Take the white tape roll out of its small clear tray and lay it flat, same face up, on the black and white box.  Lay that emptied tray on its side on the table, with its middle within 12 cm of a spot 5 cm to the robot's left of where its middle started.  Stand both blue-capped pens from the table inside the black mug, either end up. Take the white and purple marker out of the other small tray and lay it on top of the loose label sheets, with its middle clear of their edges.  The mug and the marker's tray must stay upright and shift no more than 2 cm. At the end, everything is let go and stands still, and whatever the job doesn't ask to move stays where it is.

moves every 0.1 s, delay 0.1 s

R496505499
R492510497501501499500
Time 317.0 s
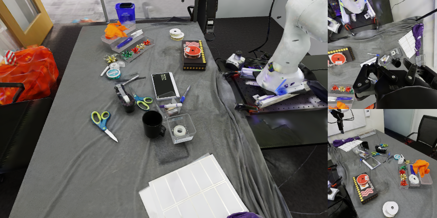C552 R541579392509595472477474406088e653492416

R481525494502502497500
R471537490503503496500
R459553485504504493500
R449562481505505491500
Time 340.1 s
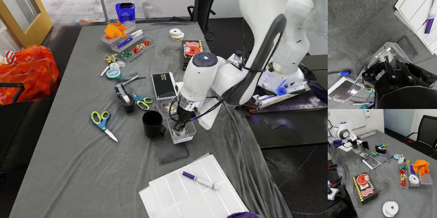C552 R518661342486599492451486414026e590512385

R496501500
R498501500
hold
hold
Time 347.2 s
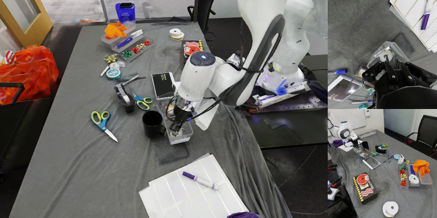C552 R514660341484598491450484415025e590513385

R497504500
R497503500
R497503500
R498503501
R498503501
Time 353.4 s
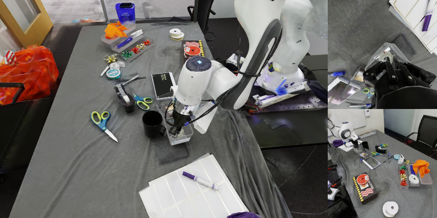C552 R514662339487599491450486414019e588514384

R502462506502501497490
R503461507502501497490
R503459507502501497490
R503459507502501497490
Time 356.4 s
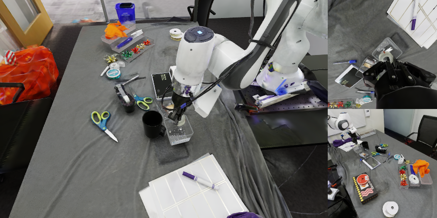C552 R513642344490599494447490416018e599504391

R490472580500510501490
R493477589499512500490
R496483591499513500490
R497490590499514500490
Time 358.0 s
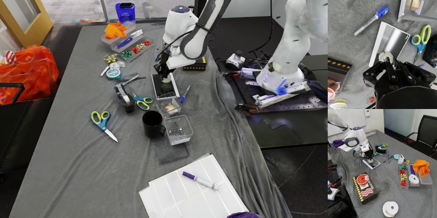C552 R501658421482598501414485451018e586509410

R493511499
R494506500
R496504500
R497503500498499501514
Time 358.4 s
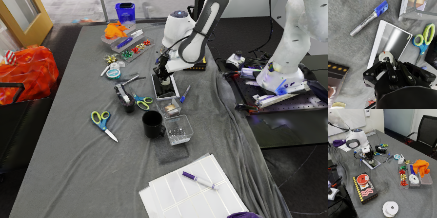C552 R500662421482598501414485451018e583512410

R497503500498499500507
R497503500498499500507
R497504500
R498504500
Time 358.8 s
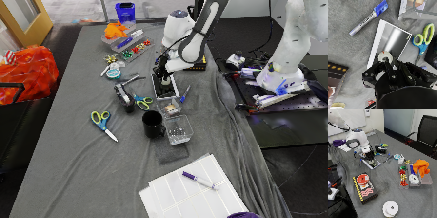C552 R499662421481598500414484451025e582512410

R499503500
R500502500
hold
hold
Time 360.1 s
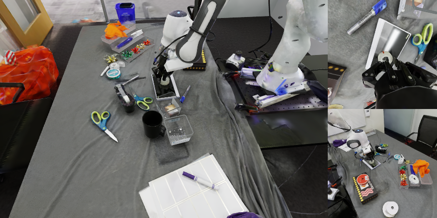C552 R498661421481598499415483451025e583512411

R530455496493521496500
R546456493490529494500
R565467490487536492500
R577477489485541491500
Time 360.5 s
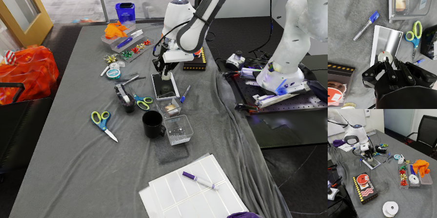C552 R502652421483598496406482469025e590506411

R583488488485543490506
R584495488486544489506
R574503487488540489500
R563508487489536490500
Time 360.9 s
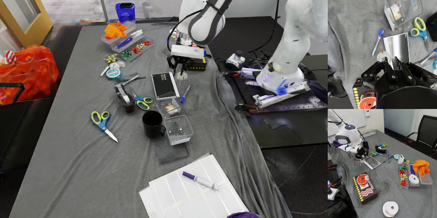C552 R521650418488599487401490512032e601500411

R545509488492527492500
R530510489494520494500
R518505491496513497500
R511501493498508498500
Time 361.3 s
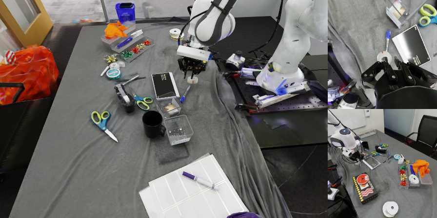C552 R533653416491598483406498535032e604498411

R507500496499505498500
R506499498500503499500
R506499498500503499500
R506499498500503499500
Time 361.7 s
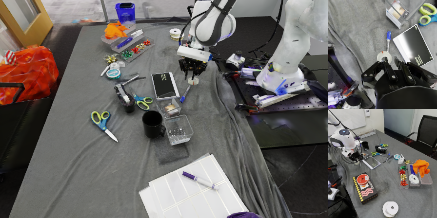C552 R534654415491598481408499540032e604498411

R506499498
R505499498
R503498499
R501497500
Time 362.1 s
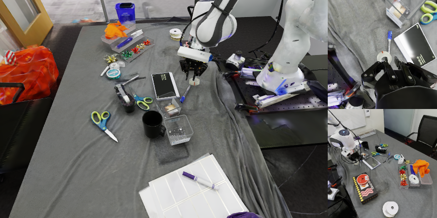C552 R535654415492598481409501542032e604498411

R500497501
R500497502
R500498502
R500499502
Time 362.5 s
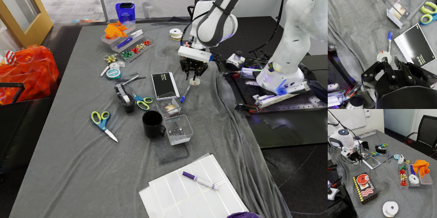C552 R536654414492598481409501542032e604498411

R499500502
hold
hold
hold
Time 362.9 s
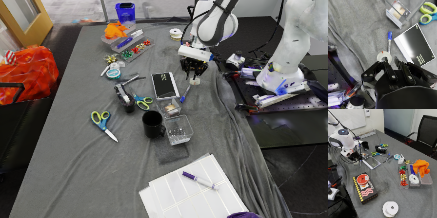C552 R535653415491598481409500542032e605497411

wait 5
R500501501500499499468
R500501501500499499468
R500501500500500499472
R500501499500500499481
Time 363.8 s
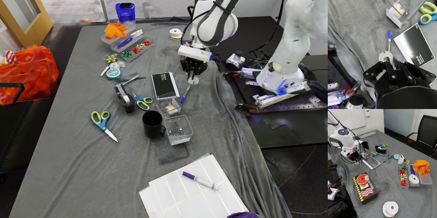C552 R535653415491598482409500542019e605497411

R500501499500500499481
R500501499499500500481
hold
hold
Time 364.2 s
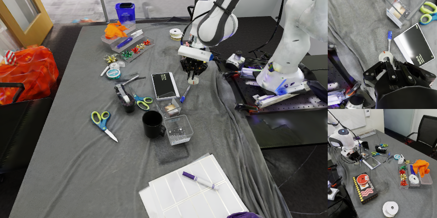C552 R535653415492598482409500542018e605497411

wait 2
R495500500500500500490
R491499501501499500490
R479497504504497501490
R469496506506495502490
R457495509510493502490
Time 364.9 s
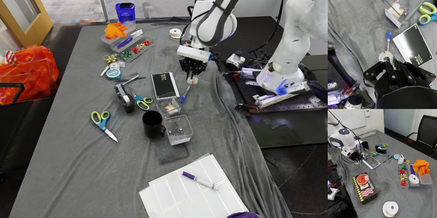C552 R534653415491598482409499541018e604498411

R449495510512492503490
R443496511514491503490
R441498511515491503490
R441502512516491503490
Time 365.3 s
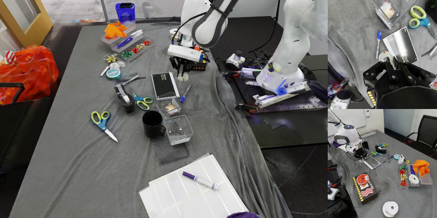C552 R520650418489599492405492532018e600500409

R441505512516491503490
R448515510515491502490
R455523509514492502490
R467531507511494501490
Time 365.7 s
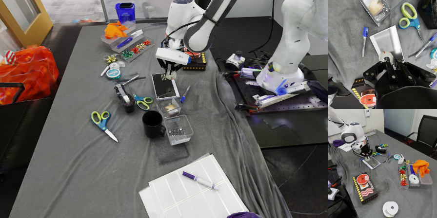C552 R506651421487599504403487522018e593505404

R476535505509495501490
R484532504506497501490
R488527502504498502490
R490519499503499502490
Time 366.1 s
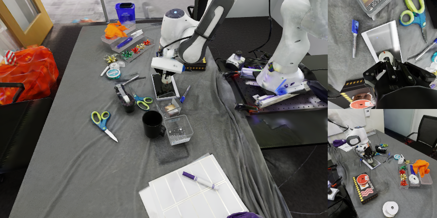C552 R501660423488599511402486517018e584512400

R491513497
R492508496
R492505495
R493505495
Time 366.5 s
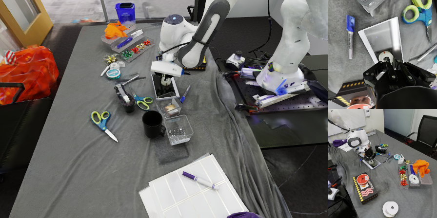C552 R500663424488598513402486516018e581515398

R493505495
R494505495
R494505495
R495505496500499502514
R497505497500499501509
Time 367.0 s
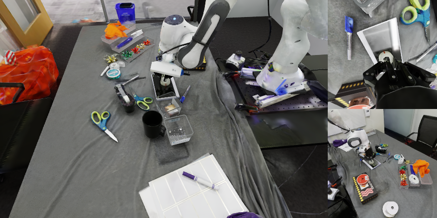C552 R499663424486598513403484516018e581515398

R499505498500499500509
R502505499
R502502500
R500496502
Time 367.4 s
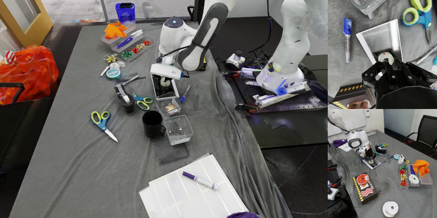C552 R498666422486598513402484515027e580517398

R500496502
R500496502
R500496502
R500496502
R500497501
R500497501
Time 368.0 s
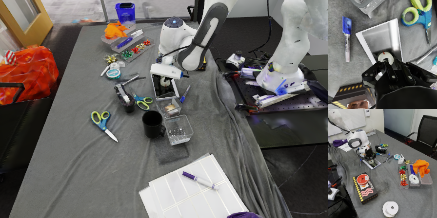C552 R498665423486598513402484515027e580517398

R500497500
R501497500
R501497500
R501497500
R501497500
R501497500
R502498500
R502499500
R503499500
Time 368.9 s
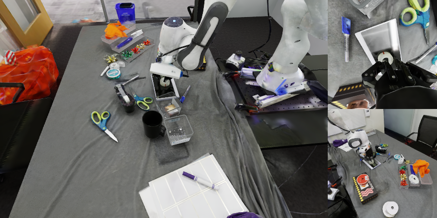C552 R498665423485598513403483515027e580516399

R503500500
R503500500
R503500500
R503500500
R502500500
hold
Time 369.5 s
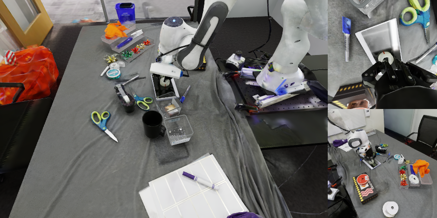C552 R498665423486598513403484515027e580516399

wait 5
R500499499
R500498499
R500495499
R500493500500500499500
R500491500
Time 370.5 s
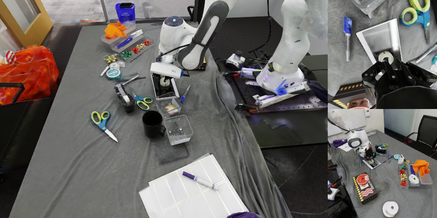C552 R498664423486598513402484515027e581516399

R500490499
R500488499500501499500
R500487499
R500485499500501498500
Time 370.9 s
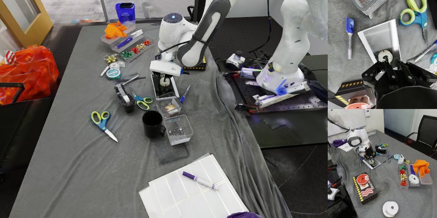C552 R498661423487598513402485515027e582514399

R500484499
R500486498
R499489498
R499494498
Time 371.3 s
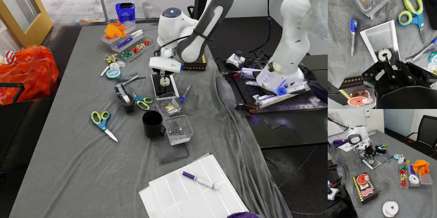C552 R499657423489599513402487514027e585512399

R500498499
hold
hold
hold
